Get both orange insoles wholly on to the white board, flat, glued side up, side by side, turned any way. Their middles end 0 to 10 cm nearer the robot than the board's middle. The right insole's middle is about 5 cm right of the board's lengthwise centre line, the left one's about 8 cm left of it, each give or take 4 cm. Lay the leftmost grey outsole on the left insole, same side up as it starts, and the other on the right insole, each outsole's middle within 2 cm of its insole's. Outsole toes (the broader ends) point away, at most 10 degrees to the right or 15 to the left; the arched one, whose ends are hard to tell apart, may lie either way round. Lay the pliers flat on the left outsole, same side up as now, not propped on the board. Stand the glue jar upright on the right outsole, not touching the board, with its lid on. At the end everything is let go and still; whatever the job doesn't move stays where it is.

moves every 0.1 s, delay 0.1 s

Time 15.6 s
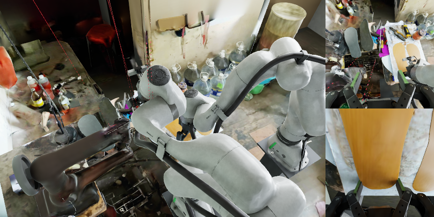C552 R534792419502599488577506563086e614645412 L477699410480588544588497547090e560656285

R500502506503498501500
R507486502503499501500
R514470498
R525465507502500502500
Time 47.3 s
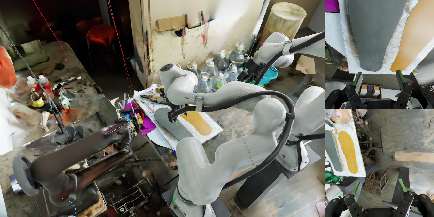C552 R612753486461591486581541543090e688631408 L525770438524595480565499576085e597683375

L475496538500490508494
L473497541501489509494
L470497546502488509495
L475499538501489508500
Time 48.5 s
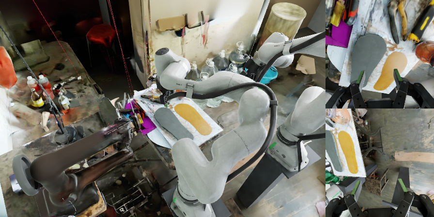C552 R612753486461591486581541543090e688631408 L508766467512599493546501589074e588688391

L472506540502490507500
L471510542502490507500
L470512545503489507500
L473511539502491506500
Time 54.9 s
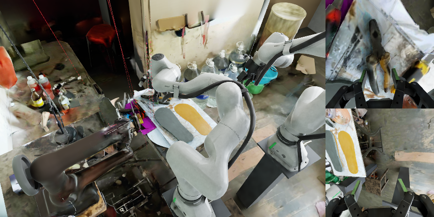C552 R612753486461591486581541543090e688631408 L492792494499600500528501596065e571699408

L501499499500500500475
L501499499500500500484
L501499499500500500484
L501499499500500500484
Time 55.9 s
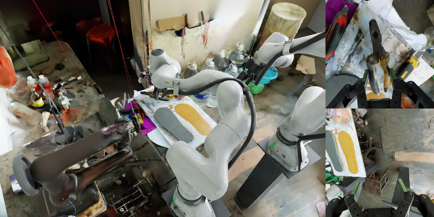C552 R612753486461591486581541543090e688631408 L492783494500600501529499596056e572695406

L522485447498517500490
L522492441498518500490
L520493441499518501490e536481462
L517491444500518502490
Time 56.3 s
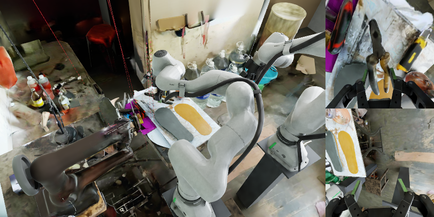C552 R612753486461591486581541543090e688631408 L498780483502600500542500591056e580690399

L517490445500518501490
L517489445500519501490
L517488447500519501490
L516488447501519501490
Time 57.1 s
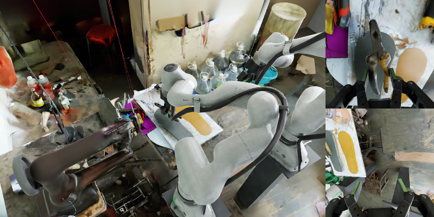C552 R612753486461591486581541543090e688631408 L510779455501600498568500573056e595683379

L512496460501515500490
L508495471502512500490
L503500483503509500490
L500503492503506500490
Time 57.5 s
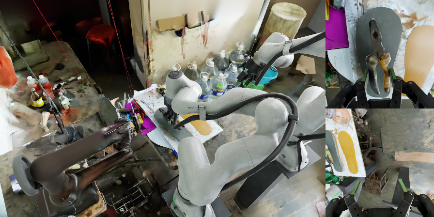C552 R612753486461591486581541543090e688631408 L514781444501600496577502564056e599681370

L499506498503505500490
L498507501504504500490
L498506502504503500490
L496505503504503500490
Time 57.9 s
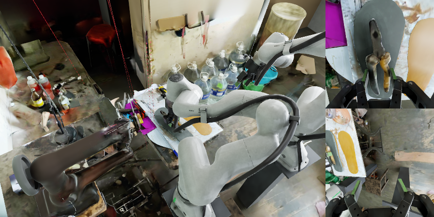C552 R612753486461591486581541543090e688631408 L515784442501600496578502563056e600681368

L496504503503503500490
L495504503503503500490
L495504503503503500490
L494501504503503500490
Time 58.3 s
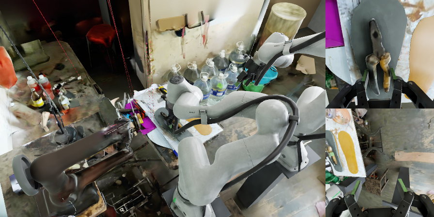C552 R612753486461591486581541543090e688631408 L515786441501600496578502563056e600682369

L494499505503503500490
L494497505503503500490
L494497505503503500490
L494497505503503500490
L494497505504503500490
L494497505504503500490
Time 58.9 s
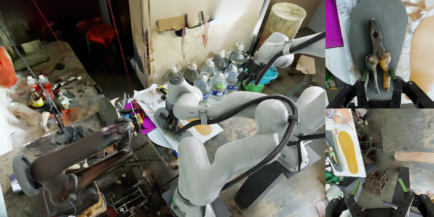C552 R612753486461591486581541543090e688631408 L515787441501600496578502562056e600682369

L495497504503502500490
L495498503503502500490
L495498503
L495498503
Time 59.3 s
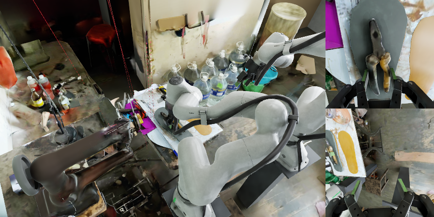C552 R612753486461591486581541543090e688631408 L515787442501600497579501562056e600682369

L495498503
L496497502
L496498502
L497498501
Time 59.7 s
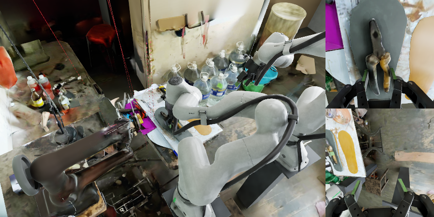C552 R612753486461591486581541543090e688631408 L515787442502600498579500561056e599682369

L497498501
L497498501
L497498501
L497498500
L497498500
L497498500
L498498500
L498498500
L498498500
L498498500
L497500500
L497502500
L497502500
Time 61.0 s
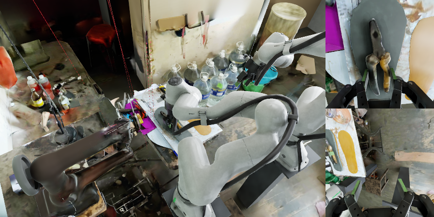C552 R612753486461591486581541543090e688631408 L514787443501600499580499560056e599682370

L497502500
L497502499500500501522
L498503499499500501522
L498502499499500501522
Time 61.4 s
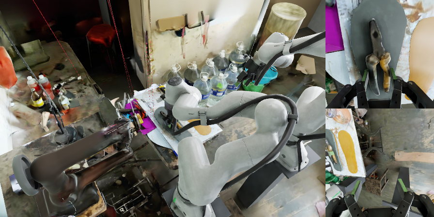C552 R612753486461591486581541543090e688631408 L514787443501600500580499560060e599682370

L499503499499500500514
L501487498
L502471498
L496459500500500500500
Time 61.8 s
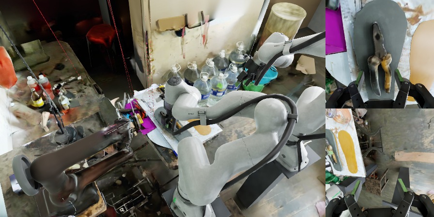C552 R612753486461591486581541543090e688631408 L512785444501600501579499561078e599681370

L491453499499501499500
L482465501500501498500
L473480503501502497500
L466492506502502497500
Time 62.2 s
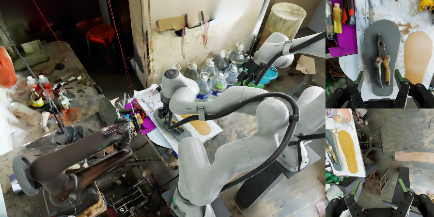C552 R612753486461591486581541543090e688631408 L507773447499600506580497560078e598679370

L475498504500502497500
L474498511502501497500
L473498517503502497500
L469498521505502497500
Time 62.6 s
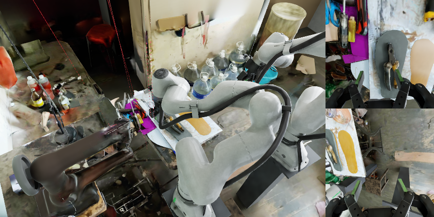C552 R612753486461591486581541543090e688631408 L495771447500600508580495559078e593677378

L478500517504502497500
L476501518504502496500
L474500519504502496500
L469500522505502496500
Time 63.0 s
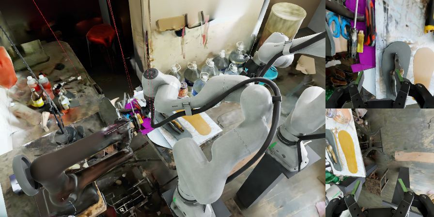C552 R612753486461591486581541543090e688631408 L485770450501599514581491558078e586676386

L478500519504502497500
L476500520504502497506
L474500521505502497506
L470500523506502497506
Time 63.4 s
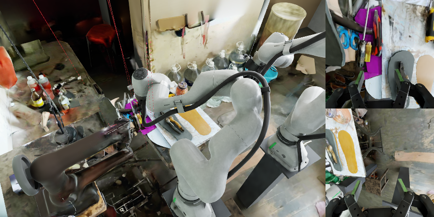C552 R612753486461591486581541543090e688631408 L474769454502598519582488556081e578674394

L478501519504502496500
L476500520504502496506
L474499522505502496506
L470499524506503496506
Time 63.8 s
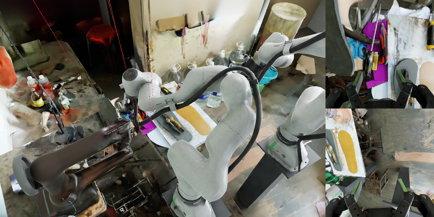C552 R612753486461591486581541543090e688631408 L463768458502597524582485555087e569674400

L480500520505503496500
L478500520505503495500
L477500522505503495500
L472499525506503495500
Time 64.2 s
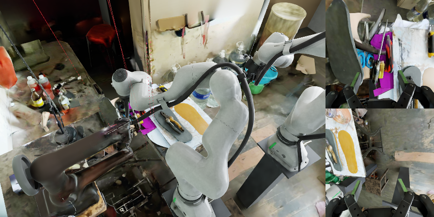C552 R612753486461591486581541543090e688631408 L452768461502596529583482553090e560673405

L481500521504503495500
L479500521505503495500
L477499523505503494500
L472499525506503494500
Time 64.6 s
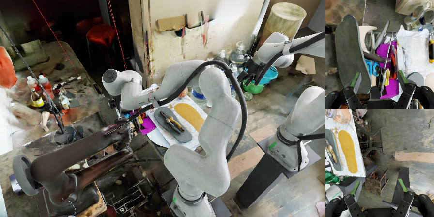C552 R612753486461591486581541543090e688631408 L442767465503594534583478551090e550674409

L481500521504503495500
L478500521505503495500
L476501522505504495500
L472502524506504495500
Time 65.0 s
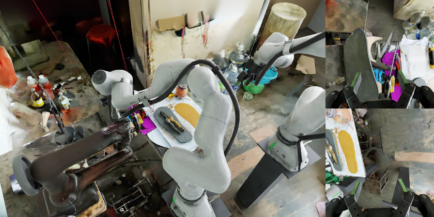C552 R612753486461591486581541543090e688631408 L431766469505592539583475549090e539675411

L481503520504504495500
L477508517504504495500
L475512515505504495500
L472516515505504495500
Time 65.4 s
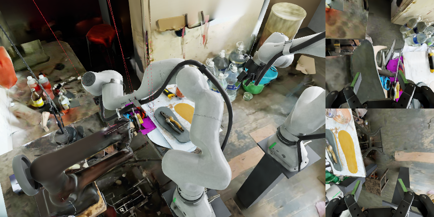C552 R612753486461591486581541543090e688631408 L421765472507589545584470546090e528676413

L479516512503503496500
L483520508502503496500
L489523506500503497500
L493526505500503497500
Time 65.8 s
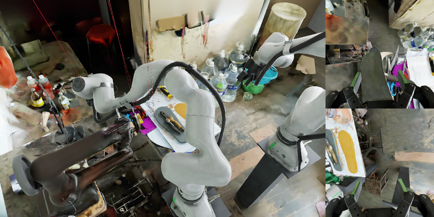C552 R612753486461591486581541543090e688631408 L412767473508586551583466543090e518678413

L495526505499503497500
L497524505499503497500e489528508
L499521505499503497500e491527508
L500519505498503497500
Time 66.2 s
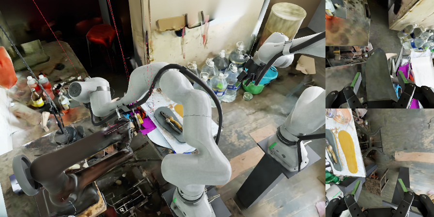C552 R612753486461591486581541543090e688631408 L408771473509584553583465542090e514680413

L500518504498503497500
L500517504498503497500
L500516504498503497500
L503515504498503497500
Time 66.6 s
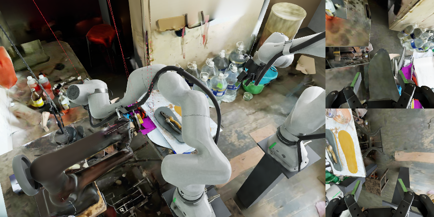C552 R612753486461591486581541543090e688631408 L405773472509584554584464542090e512683414

L505514506498503497500e498520506
L508513507498503497500e500519506
L509513506497503497500
L508512505497503498500
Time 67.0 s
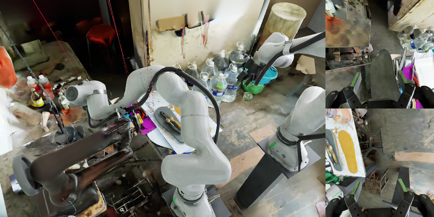C552 R612753486461591486581541543090e688631408 L404774472510583555584463541090e511685414

L508511505497503498500
L508510504497503498500
L508510504497503498500
L508510504497503497500
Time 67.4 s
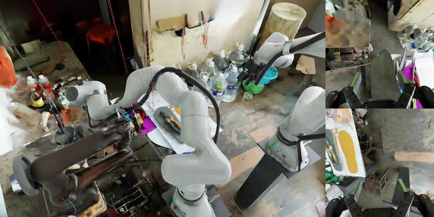C552 R612753486461591486581541543090e688631408 L404774472510583555584464541090e511685414

L509510504497502497500
L509510504497502497500
L508510504497502497500
L508511504497502497500
L508511504497502497500
L508511504497502497500
L508511504496502497500
L508510504496502497500
L506510504497502498500
L505508503497501498500
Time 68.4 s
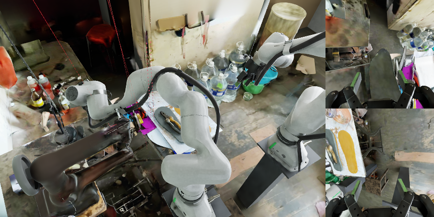C552 R612753486461591486581541543090e688631408 L405775473511583554584463539090e511686414

L505507503497500498500
L505506503498500498500
L505505503498500498500
L505506503498500498500
L505506502497500498500
L505506502497500498500
L506512510497500498500
L506518518497499498500
L506524525497499498500
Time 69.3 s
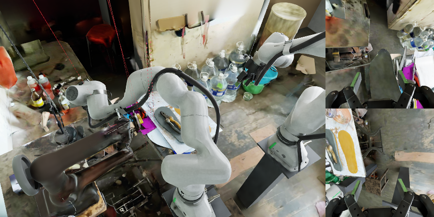C552 R612753486461591486581541543090e688631408 L405775473511583554585464539090e511687415

L506529529497497498500
L504531527497497498500
L503530524497496498500e499532506
L502525516497497498500e499529505
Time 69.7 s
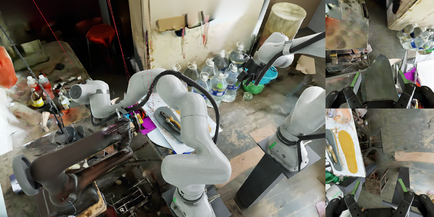C552 R612753486461591486581541543090e688631408 L406780480511583554585464539090e511691416

L501521510497497498500
L501517505497498498500
L502514503497498498500
L503512501497498498500
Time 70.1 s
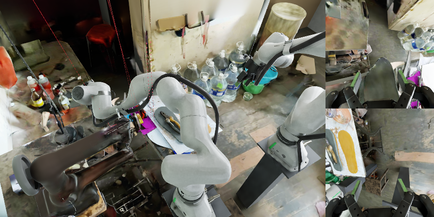C552 R612753486461591486581541543090e688631408 L407785482511584554584464540090e510696417

L504511500498498498500
L506511498498498498500e507514504
L508511496498498498500e509514504
L509510494497498498500
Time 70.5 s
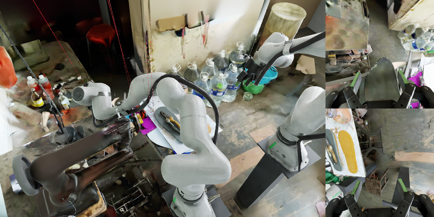C552 R612753486461591486581541543090e688631408 L406787482510583554584463540090e510697417

L511510492497499498500
L514508492497499498500
L514506493498499498500
L513505495
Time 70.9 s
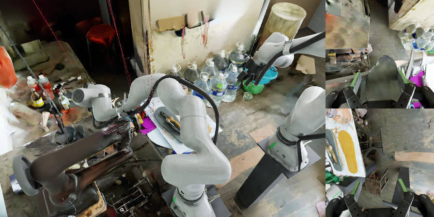C552 R612753486461591486581541543090e688631408 L406788481510584554583463541090e511699417

L512505496
L511505497
L511505497
L511505497
